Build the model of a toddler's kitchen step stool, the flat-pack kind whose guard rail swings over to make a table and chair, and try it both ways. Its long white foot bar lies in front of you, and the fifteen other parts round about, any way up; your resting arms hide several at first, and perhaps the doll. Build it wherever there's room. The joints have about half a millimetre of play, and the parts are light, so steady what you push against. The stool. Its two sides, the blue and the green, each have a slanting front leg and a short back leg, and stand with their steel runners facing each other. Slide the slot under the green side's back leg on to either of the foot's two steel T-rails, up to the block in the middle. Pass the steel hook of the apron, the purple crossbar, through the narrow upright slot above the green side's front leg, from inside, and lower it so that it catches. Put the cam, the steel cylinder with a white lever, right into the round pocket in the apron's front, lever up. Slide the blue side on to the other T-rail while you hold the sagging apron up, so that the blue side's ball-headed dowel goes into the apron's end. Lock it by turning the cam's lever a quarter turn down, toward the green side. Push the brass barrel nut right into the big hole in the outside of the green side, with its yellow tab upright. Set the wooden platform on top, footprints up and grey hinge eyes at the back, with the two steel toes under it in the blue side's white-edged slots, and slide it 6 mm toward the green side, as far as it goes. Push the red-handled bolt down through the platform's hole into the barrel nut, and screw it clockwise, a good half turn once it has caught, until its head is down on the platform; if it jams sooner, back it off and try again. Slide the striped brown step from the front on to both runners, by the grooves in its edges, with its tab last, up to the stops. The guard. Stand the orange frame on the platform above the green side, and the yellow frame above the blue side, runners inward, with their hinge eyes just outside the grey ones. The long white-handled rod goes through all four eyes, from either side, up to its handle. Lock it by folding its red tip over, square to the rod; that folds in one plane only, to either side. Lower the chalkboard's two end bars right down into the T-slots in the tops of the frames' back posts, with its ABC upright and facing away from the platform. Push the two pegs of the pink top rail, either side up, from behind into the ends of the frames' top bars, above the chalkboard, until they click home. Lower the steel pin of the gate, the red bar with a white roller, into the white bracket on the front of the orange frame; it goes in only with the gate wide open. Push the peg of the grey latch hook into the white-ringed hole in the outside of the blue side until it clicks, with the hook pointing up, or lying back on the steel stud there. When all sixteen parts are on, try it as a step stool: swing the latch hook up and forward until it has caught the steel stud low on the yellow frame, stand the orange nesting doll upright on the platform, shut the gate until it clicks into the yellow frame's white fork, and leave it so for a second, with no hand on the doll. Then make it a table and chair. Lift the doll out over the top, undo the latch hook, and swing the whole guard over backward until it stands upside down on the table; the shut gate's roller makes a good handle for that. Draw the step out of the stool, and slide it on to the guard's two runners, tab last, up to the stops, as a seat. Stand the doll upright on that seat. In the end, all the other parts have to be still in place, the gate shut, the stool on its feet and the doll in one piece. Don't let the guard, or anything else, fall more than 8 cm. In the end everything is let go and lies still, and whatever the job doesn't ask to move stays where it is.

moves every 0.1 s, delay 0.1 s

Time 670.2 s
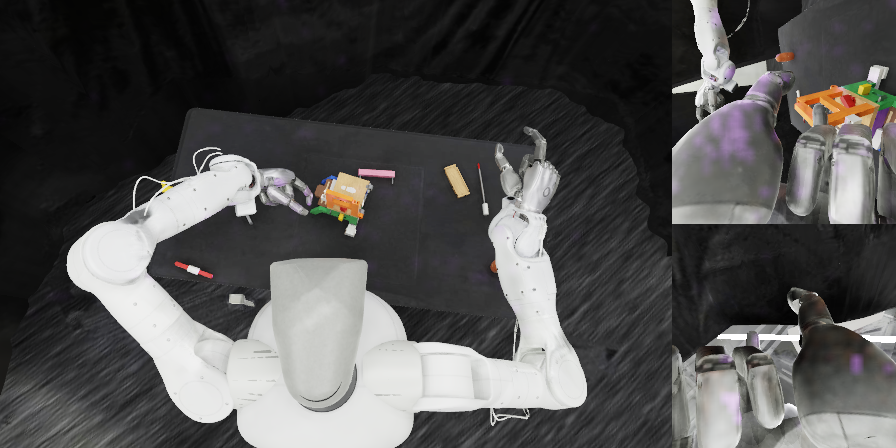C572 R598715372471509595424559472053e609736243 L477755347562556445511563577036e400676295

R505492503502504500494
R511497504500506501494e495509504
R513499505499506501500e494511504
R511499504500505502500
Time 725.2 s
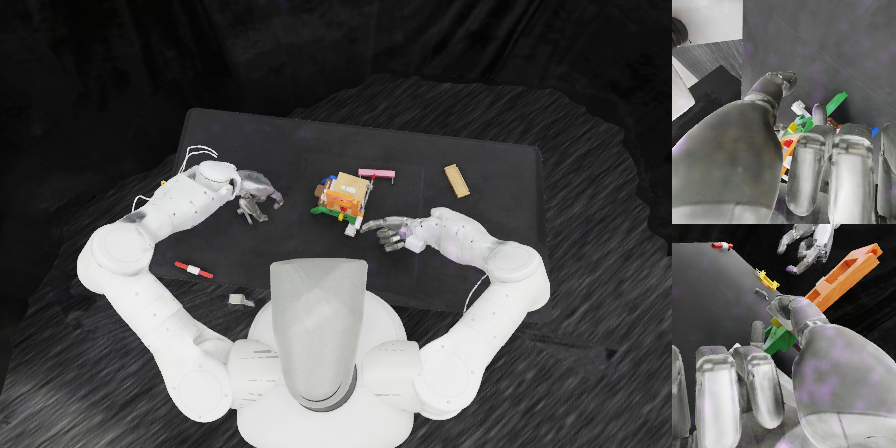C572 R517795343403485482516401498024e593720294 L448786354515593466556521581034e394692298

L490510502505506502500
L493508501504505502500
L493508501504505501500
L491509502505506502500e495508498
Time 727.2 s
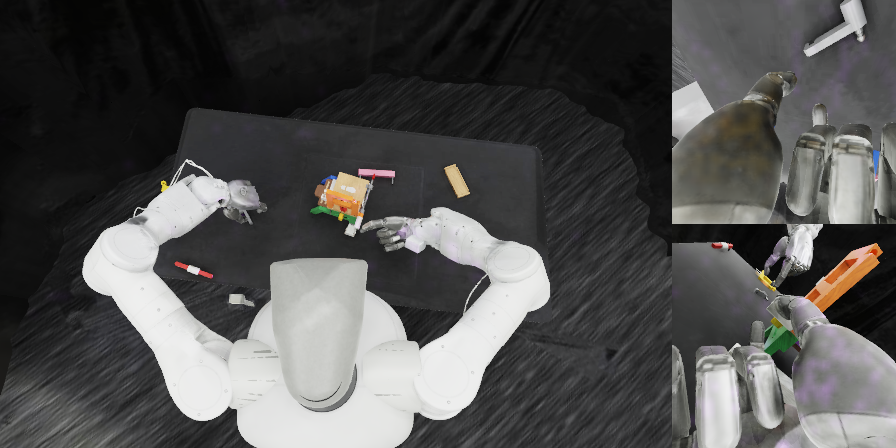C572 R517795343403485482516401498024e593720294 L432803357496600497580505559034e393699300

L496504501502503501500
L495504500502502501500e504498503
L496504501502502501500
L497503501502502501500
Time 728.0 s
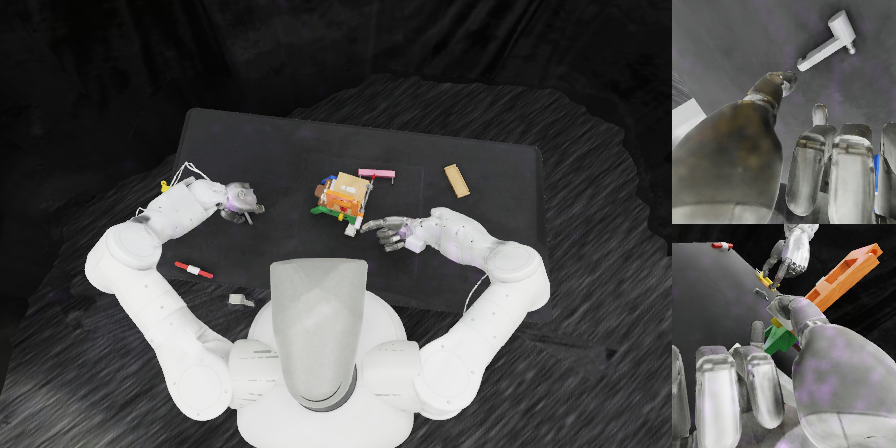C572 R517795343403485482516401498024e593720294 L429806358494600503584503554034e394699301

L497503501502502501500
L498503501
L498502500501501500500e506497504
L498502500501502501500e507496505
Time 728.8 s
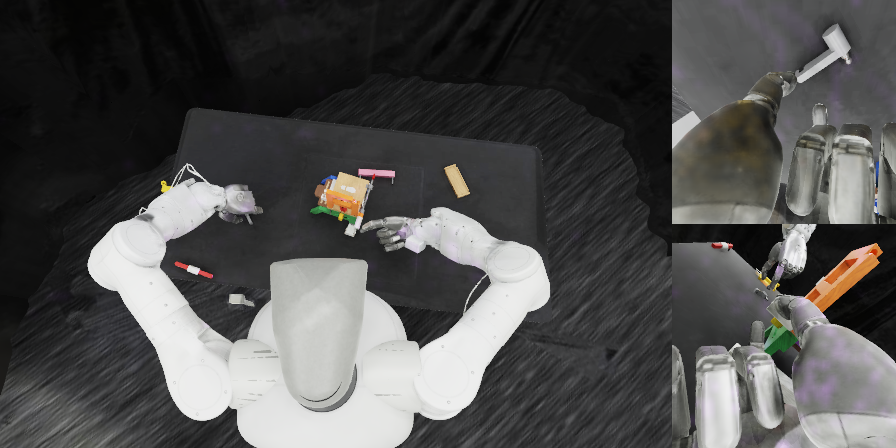C572 R517795343403485482516401498024e593720294 L427808359493599507586503551034e396699302

hold
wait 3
L500504500501501500500
L500507501
L499511501
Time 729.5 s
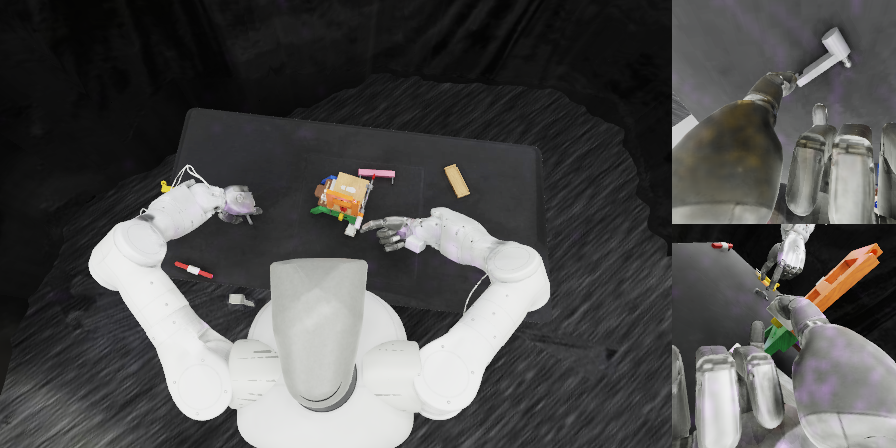C572 R517795343403485482516401498024e593720294 L426810359493599508587502550034e396700302

L500513501
L500514500
L500508501
L500507501
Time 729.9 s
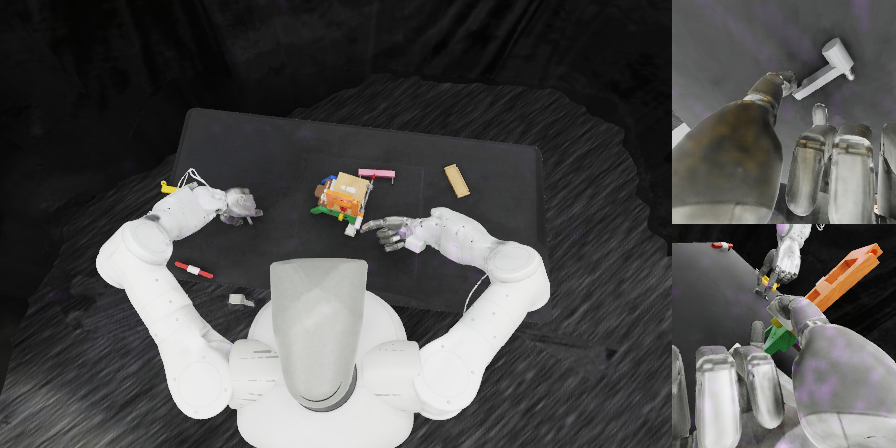C572 R517795343403485482516401498024e593720294 L426815359492599508587503550034e397704304

L501509501
L501509500500500499494e508504506
L501506500500500499494e508502506
L501503500500500500490
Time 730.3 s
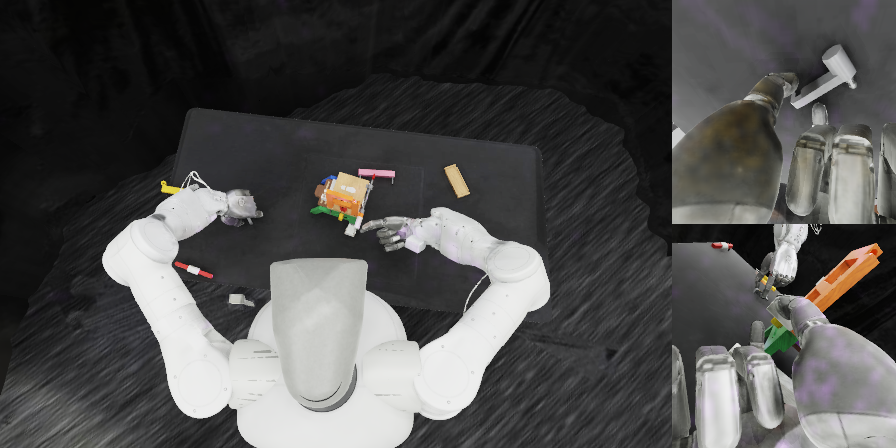C572 R517795343403485482516401498024e593720294 L426818359493599508587502550029e399706305

L501502500500500500493
L502502499500500500491
L502502499500500500494
L501501500500500500495
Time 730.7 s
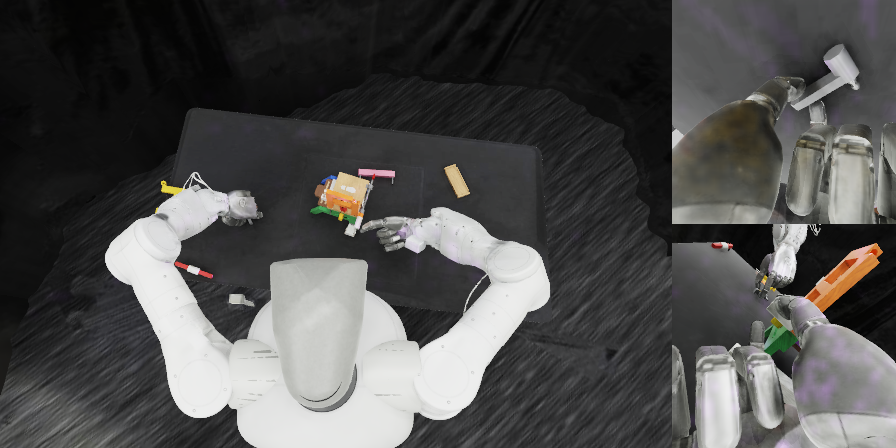C572 R517795343403485482516401498024e593720294 L426819358493599508587502550015e400706306

L500501500
L500501500500500500490
L501500500500500500491
hold
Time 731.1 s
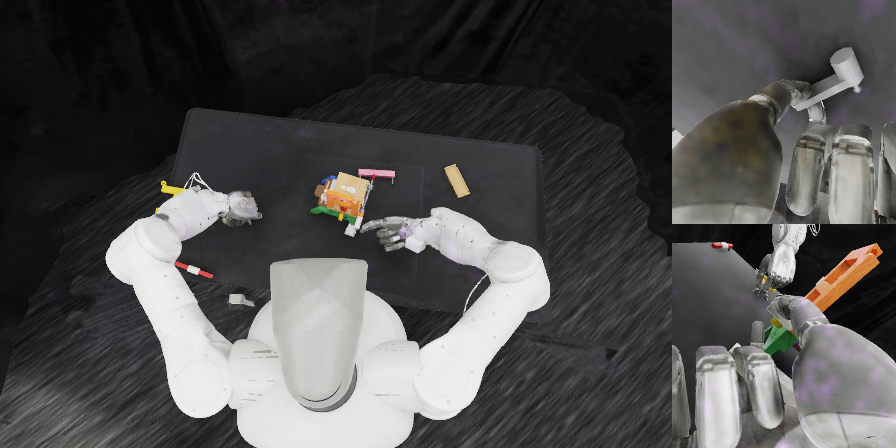C572 R517795343403485482516401498024e593720294 L427819358493599508587502550006e400707306

hold
hold
L500496500
L500492500
L499488500
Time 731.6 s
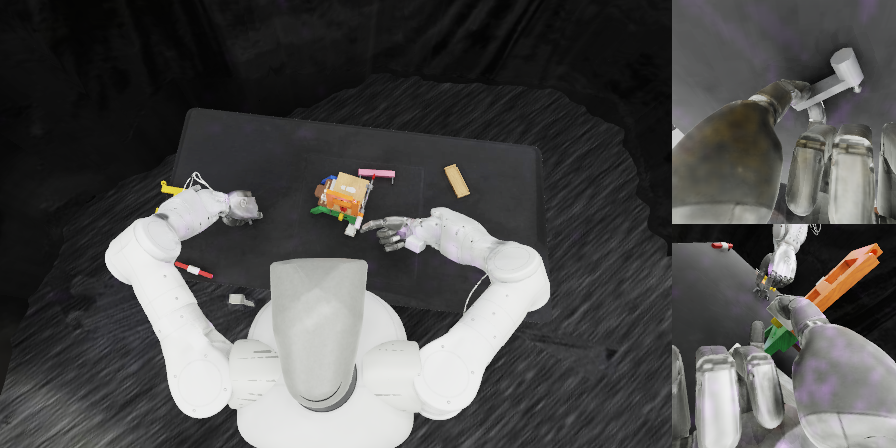C572 R517795343403485482516401498024e593720294 L427818358493599508587502550005e400705306

L499486500
L500486500e502486499
L500491500e503490501
L501492501
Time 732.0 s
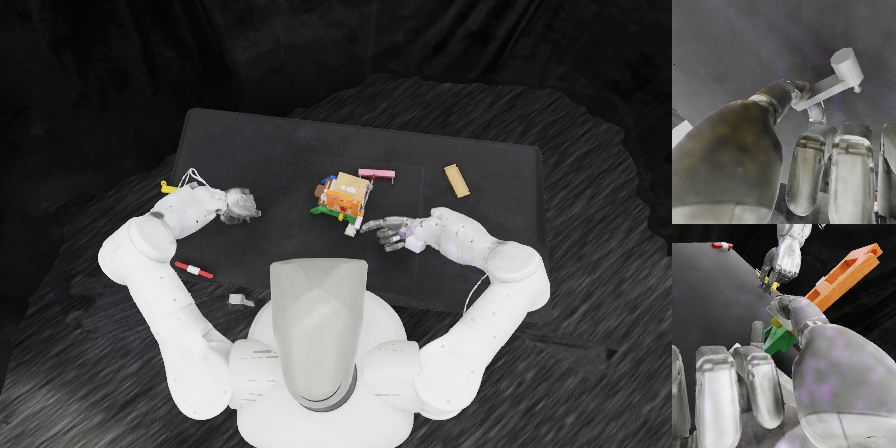C572 R517795343403485482516401498024e593720294 L427813358493599508587502550005e399701305

L500492499
L499495500
hold
hold
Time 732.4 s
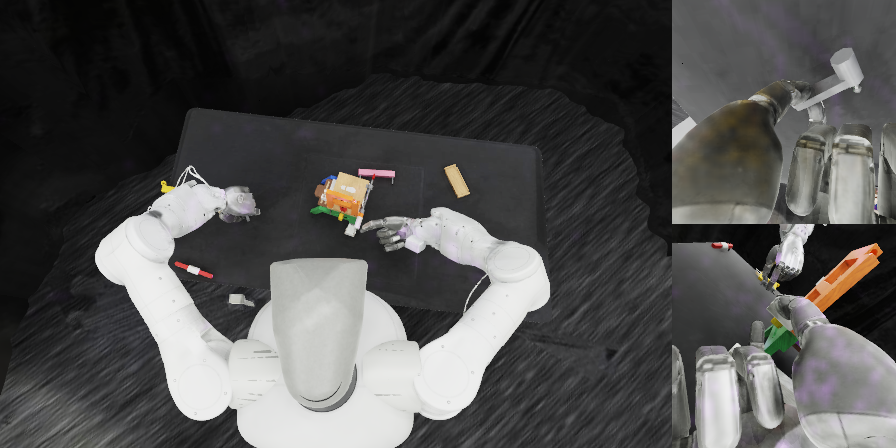C572 R517795343403485482516401498024e593720294 L427811359493599508587502549005e399699305

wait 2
L506500497
L512500495
L512500496501500500497
L511500495
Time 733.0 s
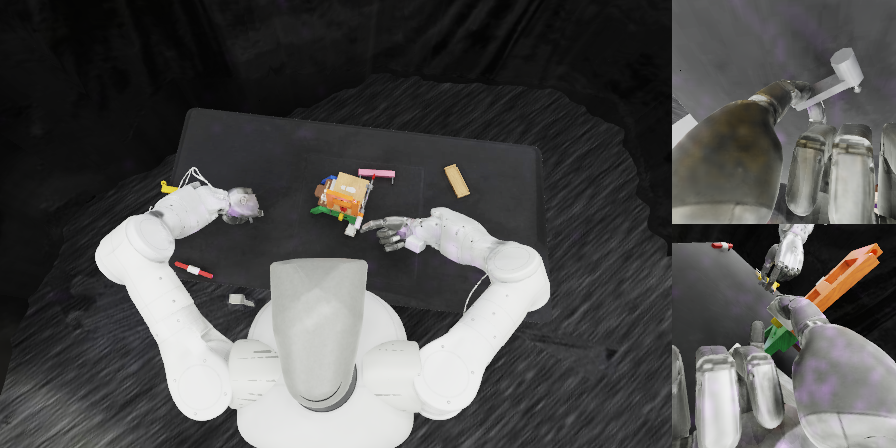C572 R517795343403485482516401498024e593720294 L430811357493599508587502550005e400698305

L512500495501499499497
L513500495
L513500495
L513500496
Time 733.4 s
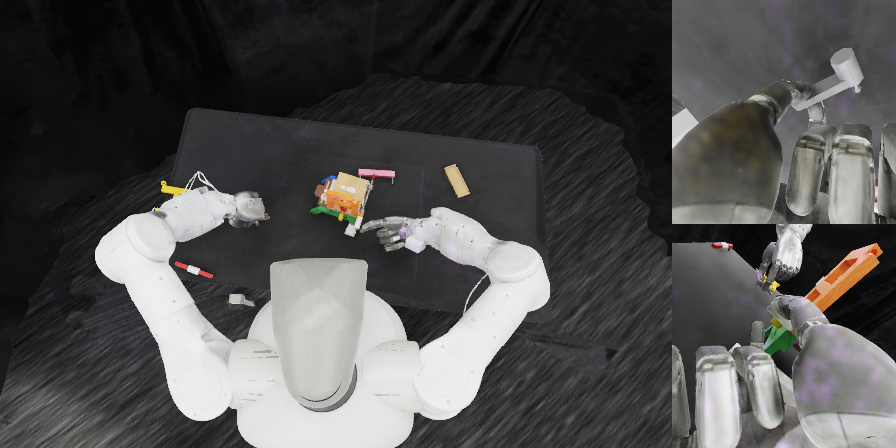C572 R517795343403485482516401498024e593720294 L435811354494599509586500551005e401697305

L513500496501499499497
L513500495
L508500496
L509499497
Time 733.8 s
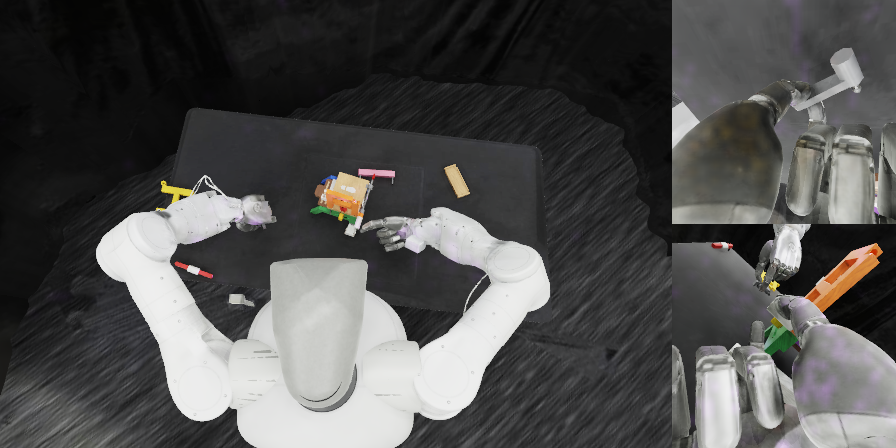C572 R517795343403485482516401498024e593720294 L440811352495599509586499552005e402696305

L512500496
L513500495500500499497
L513500495
L513500495501499499497
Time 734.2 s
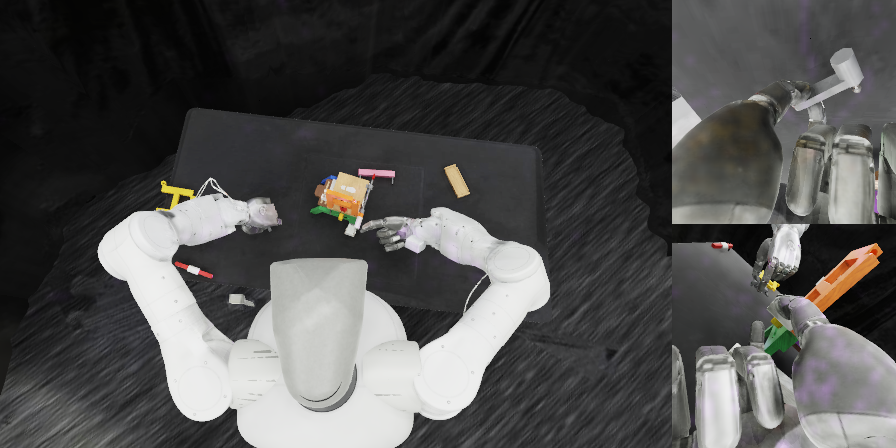C572 R517795343403485482516401498024e593720294 L444811350496599509586499552005e403695306

L513500495
L513500495
L514500496
L508499498
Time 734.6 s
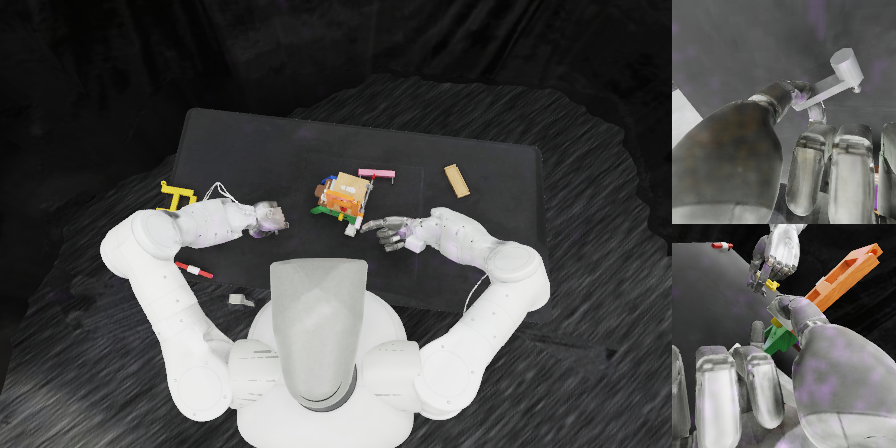C572 R517795343403485482516401498024e593720294 L450811347497599510585498552005e404695306

L507500497501499499497
L511500496
L513500495
L513500495
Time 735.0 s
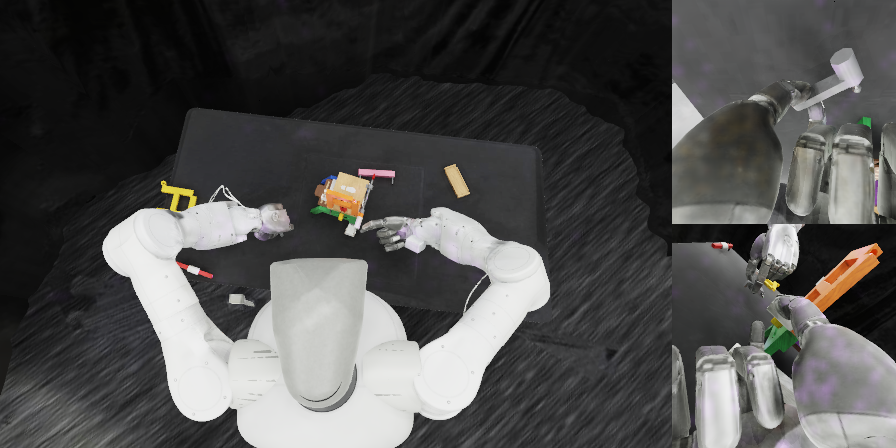C572 R517795343403485482516401498024e593720294 L454811346497599511585497553005e405695307

L513500495500499499497
L514500495
L514500495
L513500494501499500497
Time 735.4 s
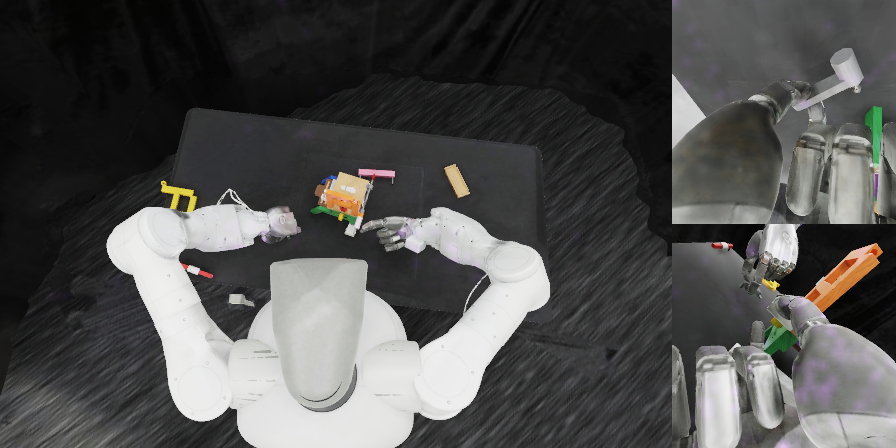C572 R517795343403485482516401498024e593720294 L459811343498599511584496554005e407694308

L513501494
L513500495501500499497
L513500495
L513500495
